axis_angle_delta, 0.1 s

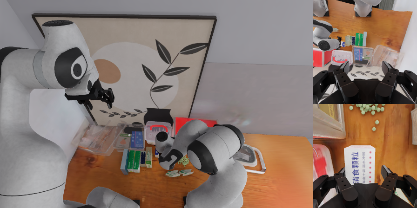R 344 -25 51, 6 -2 -100, -98 19 -6, 70. L 322 251 681, 1 0 -100, 0 100 0, 72. Camera -76 32 1139, 65 -3 -76, -6 -100 -1

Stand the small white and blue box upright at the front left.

right position: -0.5 0.3 -1.2; rotation: 0.37 0.93 0.01 4.1; gripper: 5.1
left position: 0.0 0.0 0.0; rotation: 0.07 -0.28 0.96 0.1; gripper: 7.2
